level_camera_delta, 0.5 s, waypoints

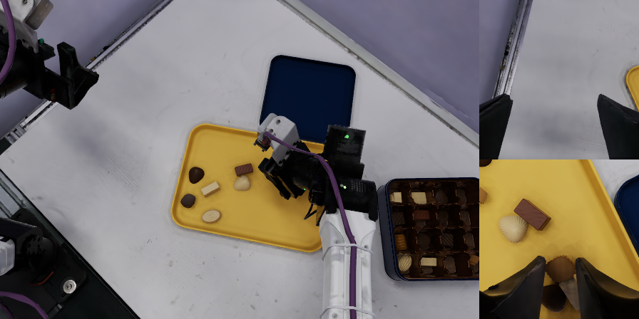R 55 721 193, -61 65 45, 61 2 79, 30. L -282 539 324, 44 51 73, 86 0 -52, 86. Camera 762, -2 96 28, 100 2 0

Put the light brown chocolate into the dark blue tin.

R533416494502524502489 L500500500500500500501
